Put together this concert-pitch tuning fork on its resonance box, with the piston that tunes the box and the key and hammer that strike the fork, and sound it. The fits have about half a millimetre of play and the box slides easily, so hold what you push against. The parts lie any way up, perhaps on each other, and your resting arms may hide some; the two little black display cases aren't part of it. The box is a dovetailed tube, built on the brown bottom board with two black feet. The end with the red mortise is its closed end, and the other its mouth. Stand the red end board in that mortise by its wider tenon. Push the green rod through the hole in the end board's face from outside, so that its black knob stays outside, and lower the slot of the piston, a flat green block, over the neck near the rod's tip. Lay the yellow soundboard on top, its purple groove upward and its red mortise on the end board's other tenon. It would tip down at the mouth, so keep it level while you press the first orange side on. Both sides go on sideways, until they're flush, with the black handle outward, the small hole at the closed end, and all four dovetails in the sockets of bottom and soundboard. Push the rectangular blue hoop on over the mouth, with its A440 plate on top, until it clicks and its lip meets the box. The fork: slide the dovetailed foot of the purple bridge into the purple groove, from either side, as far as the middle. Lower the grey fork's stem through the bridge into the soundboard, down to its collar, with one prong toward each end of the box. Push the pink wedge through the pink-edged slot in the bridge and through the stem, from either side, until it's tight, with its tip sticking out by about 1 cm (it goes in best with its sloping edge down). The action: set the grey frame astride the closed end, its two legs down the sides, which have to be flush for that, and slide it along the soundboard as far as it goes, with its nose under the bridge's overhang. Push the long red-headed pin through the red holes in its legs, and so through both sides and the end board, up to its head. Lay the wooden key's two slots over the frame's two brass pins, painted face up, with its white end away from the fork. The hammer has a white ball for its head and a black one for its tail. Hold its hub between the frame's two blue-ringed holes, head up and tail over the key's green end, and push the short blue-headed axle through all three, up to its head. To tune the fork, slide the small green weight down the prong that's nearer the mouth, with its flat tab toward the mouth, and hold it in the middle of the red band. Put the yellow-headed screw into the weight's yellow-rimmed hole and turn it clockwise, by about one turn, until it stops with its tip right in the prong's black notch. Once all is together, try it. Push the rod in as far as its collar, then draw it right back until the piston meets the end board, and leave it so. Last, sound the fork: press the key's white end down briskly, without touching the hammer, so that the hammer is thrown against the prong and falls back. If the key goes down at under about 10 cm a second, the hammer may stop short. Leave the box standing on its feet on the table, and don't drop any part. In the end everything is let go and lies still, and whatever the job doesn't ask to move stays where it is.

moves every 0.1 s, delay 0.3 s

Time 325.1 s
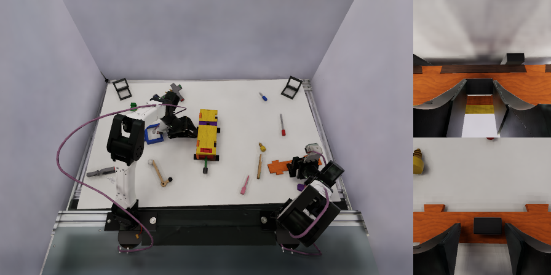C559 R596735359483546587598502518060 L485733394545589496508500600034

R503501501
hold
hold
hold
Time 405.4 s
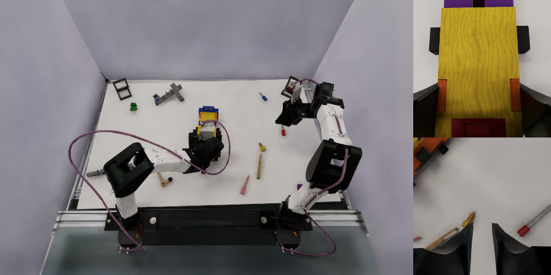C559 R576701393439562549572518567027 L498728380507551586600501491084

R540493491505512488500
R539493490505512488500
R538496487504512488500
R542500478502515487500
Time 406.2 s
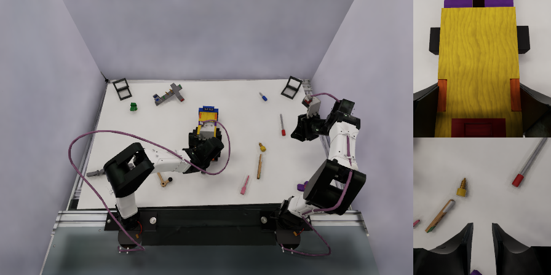C559 R590703376457570556587517546027 L498728380507551586600501491084

R539503472500516487500
R537503471499516486500
R535505471498516487500
R532508470498516487500
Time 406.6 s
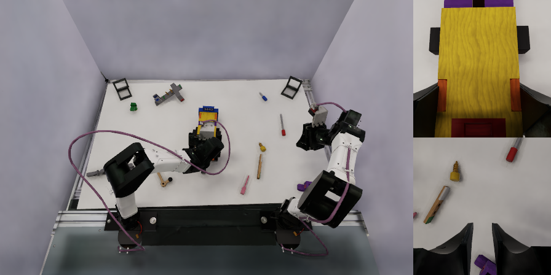C559 R594705366467574558593515534027 L498728380507550586600501491084

R531509469497517487500
R530509469497516487500
R528509469496516487500
R527509469496516487500
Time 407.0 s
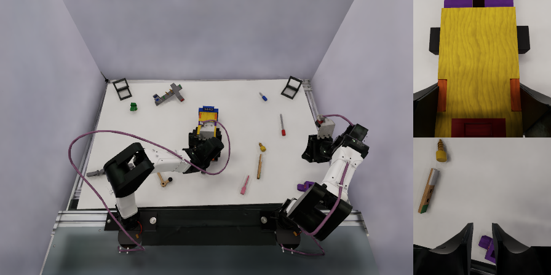C559 R598709354479579558597514517027 L498728380507550586600501491084

R525510471496515488500
R524505481497511488500
R524504485498509489500
R523503489498507489500
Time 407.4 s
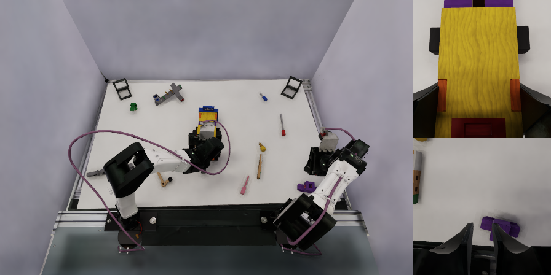C559 R600714342490583555599512501027 L498728380507550586600501491084

R522503488498508489500
R522501490498506489500
R522499493499505489500
R523499494499505489500
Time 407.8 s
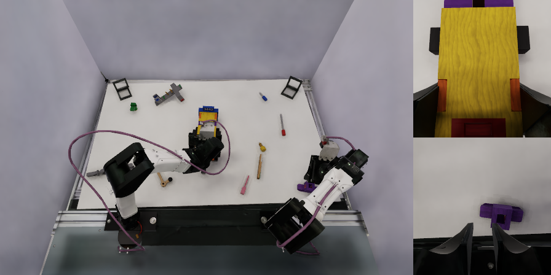C559 R600718335496585552599510491027 L498728380507550586600501491084

R522499495499504489500
R522498495499504489500
R523497496499504489500
R523497497499504490500
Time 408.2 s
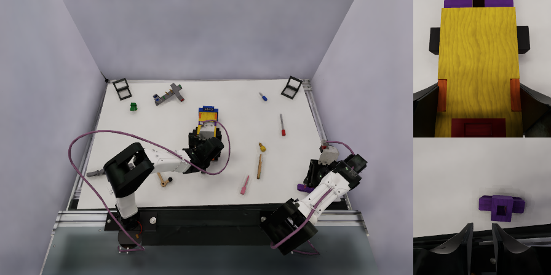C559 R599720331499587550599509486027 L498728380507550586600501491084

R523496500500503490500
R523494502501502490500
R523493503501501490500
R523493503501501490500
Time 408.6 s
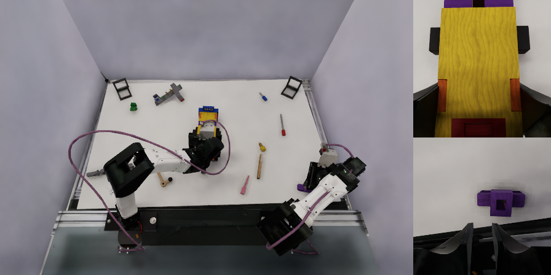C559 R599721329501588548598508482027 L498728380507550586600501491084

R523493504501500490500
R522493505501500490500
R519493506502499491500
R516492506502499492500
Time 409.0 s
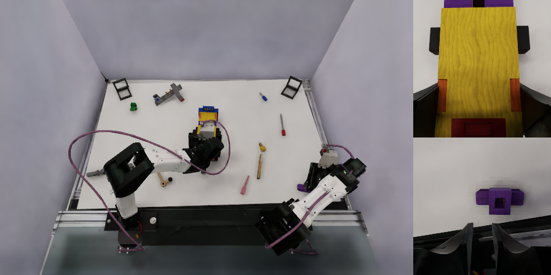C559 R600721328503588548598507480027 L498728380507550586600501491084

R512492506503499494500
R508493505502499496500
R503496503
hold
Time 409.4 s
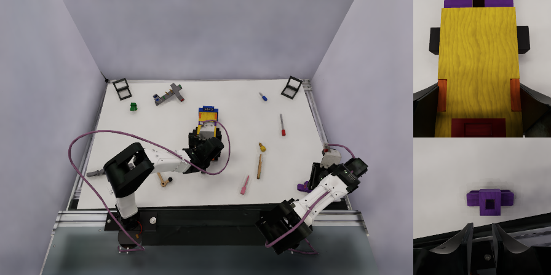C559 R603721328508588548598502480027 L498728380507550586600501491084

R498500500
R498501500
R498501500
R498501500
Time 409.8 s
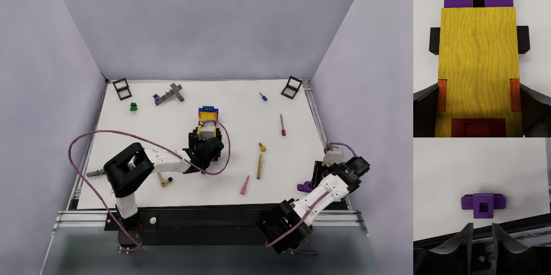C559 R605719329511587549598499481027 L498728380507550586600501491084

R498500500
R498500500
R498500499
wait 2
R498506502500500501534
R499512504500500501534
R500518505500500501525
R500524506
R500528506
R501527507
